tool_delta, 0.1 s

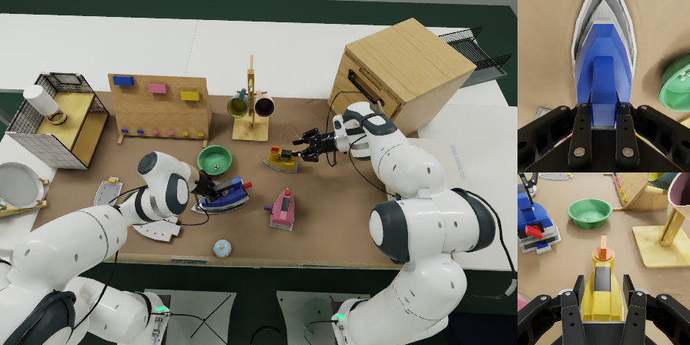R 150 922 608, -86 50 12, 13 -2 99, 49. L -143 955 438, 43 89 16, -35 0 94, 25. Camera 1046, 1 88 48, 100 -1 0

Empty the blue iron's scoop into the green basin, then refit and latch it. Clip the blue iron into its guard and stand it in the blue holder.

R490498498499498503501 L490502494499498500475
